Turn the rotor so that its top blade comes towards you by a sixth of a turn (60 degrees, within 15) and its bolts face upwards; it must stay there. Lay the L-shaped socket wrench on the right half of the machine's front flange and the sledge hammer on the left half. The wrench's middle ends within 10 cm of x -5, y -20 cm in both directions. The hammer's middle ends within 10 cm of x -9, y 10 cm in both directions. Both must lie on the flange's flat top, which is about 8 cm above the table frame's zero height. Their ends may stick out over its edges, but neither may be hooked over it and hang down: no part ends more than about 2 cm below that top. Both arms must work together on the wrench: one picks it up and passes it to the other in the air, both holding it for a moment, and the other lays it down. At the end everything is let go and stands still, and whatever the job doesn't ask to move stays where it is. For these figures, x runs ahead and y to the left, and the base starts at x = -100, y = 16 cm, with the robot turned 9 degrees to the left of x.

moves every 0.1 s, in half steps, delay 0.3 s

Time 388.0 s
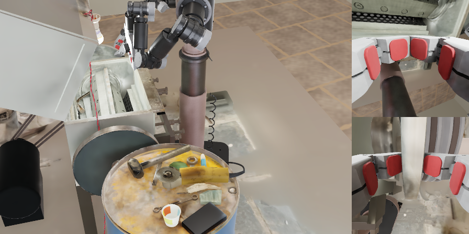C537 R403832844445582485474501597015e503771894 L441798755497594535472466590000e458752690 E524560

R511512504499502502500 L508496477e508510503
R511514506e525508500 L510496478
R516516503 L508498477
R512512502 L508498477
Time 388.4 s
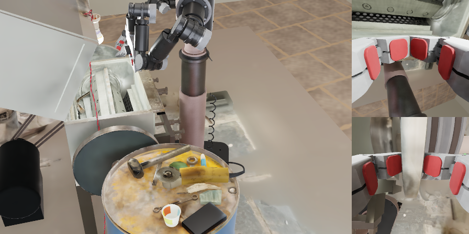C537 R404834845444582484474500596015e506772895 L443798749497594534472466590000e459754689 E524560

R509510503 L506498489
R506506502 L505500504e518506540
R500500500 L500500500500500500500
R500500500500500500500 L500500500500500500500 B500500500
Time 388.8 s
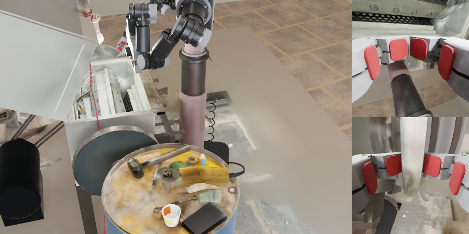C537 R406836845444581485474500597015e509773895 L444797743498594533472468590000e461755692 E524560

L501502515
R502504501 L501504504
hold
hold
